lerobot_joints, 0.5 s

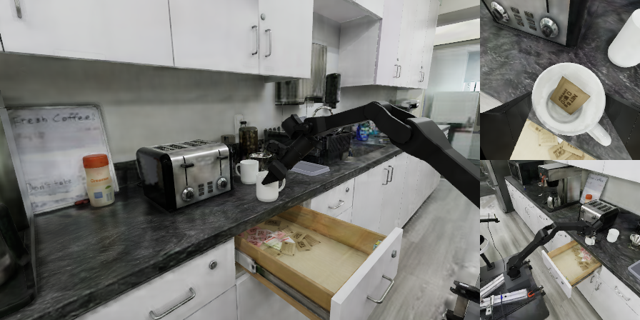R joints -9 143 128 -38 -26 -30, 620 -26 76, 60 34 -72, 49 -87 0, 85. Camera 74 520 325, 77 -60 -23, -62 -79 -3
{"j1.pos": -9.3, "j2.pos": 142.7, "j3.pos": 127.9, "j4.pos": -38.3, "j5.pos": -25.6, "j6.pos": -30.2, "grip.pos": 99}

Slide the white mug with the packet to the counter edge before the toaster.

{"j1.pos": -9.1, "j2.pos": 143.0, "j3.pos": 127.9, "j4.pos": -37.9, "j5.pos": -25.6, "j6.pos": -30.3, "grip.pos": 72}
